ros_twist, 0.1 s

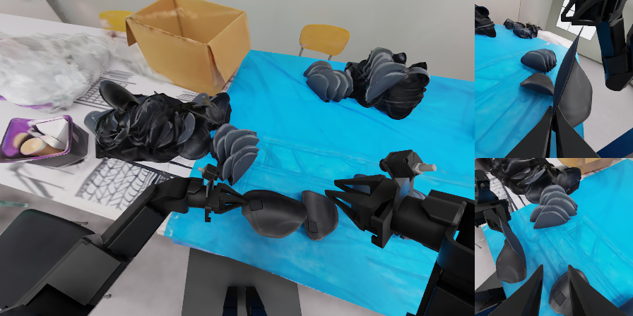R 316 -167 271, 60 51 -62, 64 -76 -1, 29. L 322 6 163, -8 -99 -10, -94 5 34, 4. Base. Camera 216 25 569, 50 0 -87, 0 -100 0

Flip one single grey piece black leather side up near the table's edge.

right_twist: {linear: {x: 0.000, y: 0.000, z: 0.000}, angular: {x: 0.00, y: 0.00, z: 0.00}}
right_gripper: {position: 0.029}
left_twist: {linear: {x: -0.009, y: -0.051, z: -0.044}, angular: {x: 0.17, y: 2.07, z: 0.21}}
left_gripper: {position: 0.000}
cmd_vel: {linear: {x: 0.000, y: 0.000}, angular: {z: 0.00}}
